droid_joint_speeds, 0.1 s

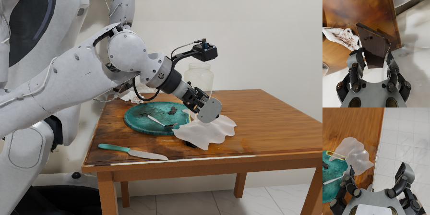R joints -90 -79 93 -127 -76 -2 65, 450 -246 161, 80 12 -59, 15 -99 0, 121. L joints -41 -91 103 -134 36 17 4, 198 309 64, 0 0 -100, -88 47 0, 62. Camera 282 -727 364, 10 92 -38, 99 -11 0

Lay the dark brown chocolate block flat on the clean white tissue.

[0.00, 0.00, 0.00, 0.00, 0.00, 0.00, 0.00, 0.00, 0.14, 0.02, -0.02, 0.08, -0.01, 0.04, -0.04, 0.83]
